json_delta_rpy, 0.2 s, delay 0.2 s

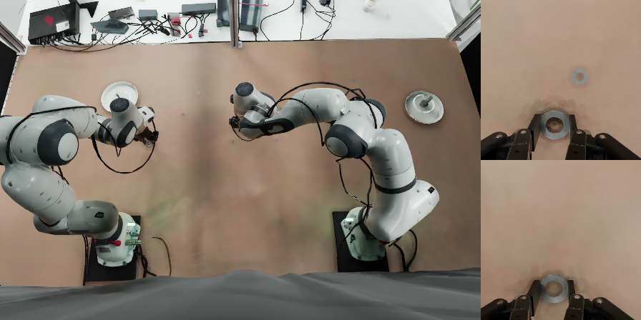R 466 -26 12, 0 -1 -100, 1 -100 1, 36. L 403 430 26, 0 0 -100, 0 -100 0, 36. Camera -143 -3 1309, 33 0 -95, -2 -100 -1

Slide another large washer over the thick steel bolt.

{"right": {"position": {"x": 3.5, "y": -19.6, "z": 8.3}, "grip": 0.00}, "left": {"position": {"x": -1.1, "y": -14.0, "z": 0.3}, "grip": 0.01}}
